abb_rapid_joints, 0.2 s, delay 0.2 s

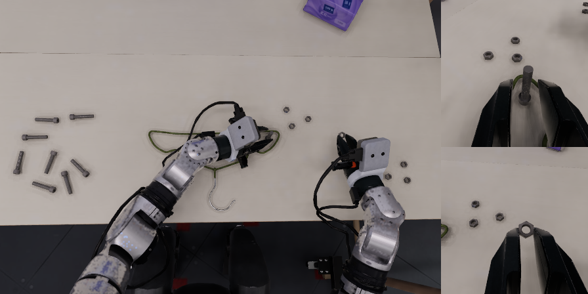R joints -16 -26 -17 -5 9 43 34, 378 -233 77, 86 26 -43, 29 -96 -1, 12. L joints -42 5 -28 41 -12 6 -34, 374 -76 37, 46 -83 -33, -87 -49 1, 22. Camera 151 24 719, 26 -1 -97, 15 -99 5
T_ROB_R: MoveAbsJ [-16.1,-26.1,-16.8,-4.7,9.1,42.8,33.9], vmax, fine, tool0;
T_ROB_R: g_MoveTo 12.3;
T_ROB_L: MoveAbsJ [-42.4,5.4,-27.9,40.6,-11.7,5.8,-33.6], vmax, fine, tool0;
T_ROB_L: g_MoveTo 21.8;

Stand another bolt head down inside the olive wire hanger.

T_ROB_R: g_MoveTo 0.0;
T_ROB_L: MoveAbsJ [-42.2,7.6,-27.3,30.0,-12.7,14.9,-33.5], vmax, fine, tool0;
